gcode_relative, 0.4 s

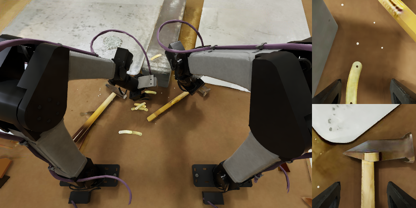R 362 -160 57, 30 -39 -87, -80 -60 -1, 50. L 334 32 23, 2 -64 -77, -100 -2 -1, 53. Camera 50 -2 562, 39 0 -92, 0 -100 0

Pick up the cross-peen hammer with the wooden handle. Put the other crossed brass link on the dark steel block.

T1 G91 G1 X0.1 Y0.1 Z-0.3 A0.0 B0.0 C0.0 S50.1
T2 G91 G1 X0.1 Y-0.5 Z-0.7 A0.0 B0.0 C0.0 S54.4
